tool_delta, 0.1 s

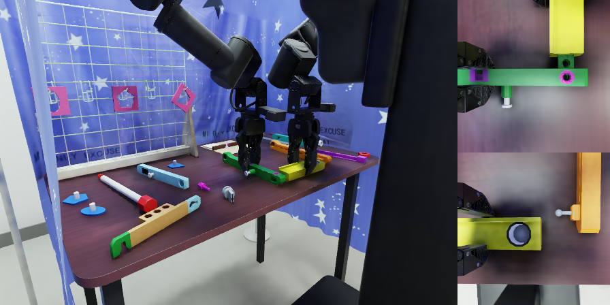R 223 267 745, 1 100 0, 59 0 -81, 41. L 63 265 769, 0 100 0, -81 0 -59, 22. Camera 281, 0 27 96, 100 1 0

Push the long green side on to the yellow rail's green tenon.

R500500500500500500459 L500487500500500500478
